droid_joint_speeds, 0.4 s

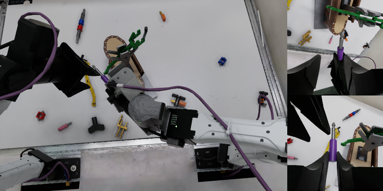R joints 72 76 48 18 33 5, 213 58 238, 77 62 -14, 62 -78 1, 14. L joints -31 74 83 -68 4 -71, 225 112 259, 41 -34 -85, 51 -69 52, 46. Camera -30 -28 804, 33 -1 -94, -7 -100 -1

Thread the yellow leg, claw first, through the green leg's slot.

[-0.03, -0.62, -0.49, -0.54, 0.43, 0.47, 1.00, 0.00, 0.00, -0.01, 0.01, 0.00, 0.00, 0.46]
